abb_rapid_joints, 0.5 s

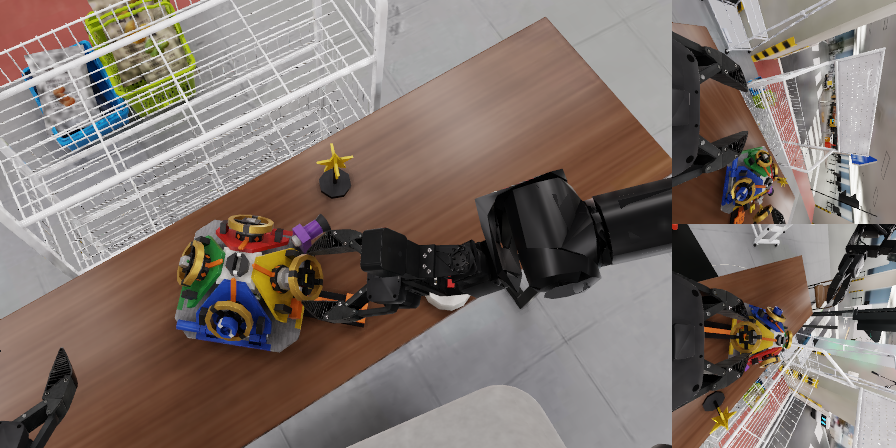R joints -59 -68 92 -133 -64 20 -15, 403 -53 181, 52 63 -57, 81 -58 10, 64. L joints 31 63 18 -124 57 26 -10, 483 290 239, 77 -47 -43, -52 -85 0, 76. Camera 152 51 1089, 31 -18 -93, -51 -86 0
T_ROB_R: MoveAbsJ [-58.6,-67.6,92.2,-132.5,-63.7,20.1,-15.5], vmax, fine, tool0;
T_ROB_R: g_MoveTo 64.0;
T_ROB_L: MoveAbsJ [30.9,63.1,17.9,-124.0,57.1,25.8,-10.5], vmax, fine, tool0;
T_ROB_L: g_MoveTo 76.1;

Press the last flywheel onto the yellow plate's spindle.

T_ROB_R: MoveAbsJ [-57.9,-66.6,92.6,-131.1,-61.7,19.1,-15.2], vmax, fine, tool0;
T_ROB_R: g_MoveTo 48.4;
T_ROB_L: g_MoveTo 75.8;
